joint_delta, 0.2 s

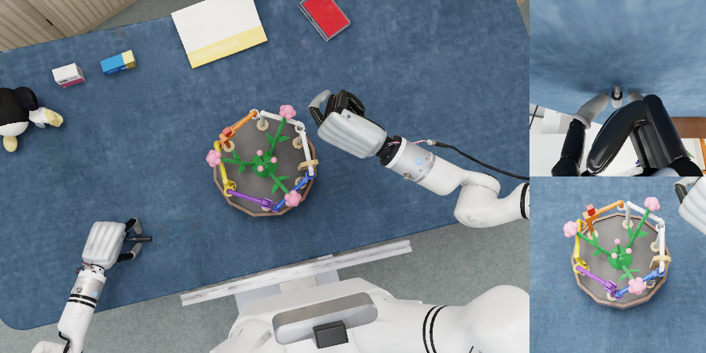R joints 28 -69 20 -109 -105 55 273, 413 -142 296, 76 -6 -64, 23 96 18, 22, tips -20 102 114, -37 122 138, -30 83 79, -44 83 63, -60 81 54. L joints -6 -86 -3 -51 119 63 -24, 244 360 8, -15 -69 -71, 98 -21 0, 22, tips 17 98 119, 42 119 139, 32 81 77, 43 81 61, 56 86 48. Camera 225 42 1008, 10 -2 -99, -24 -97 0

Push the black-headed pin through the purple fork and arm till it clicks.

R500500500500500500500506t500500500i500500500 L501497499499498496509478t498502496i500494498
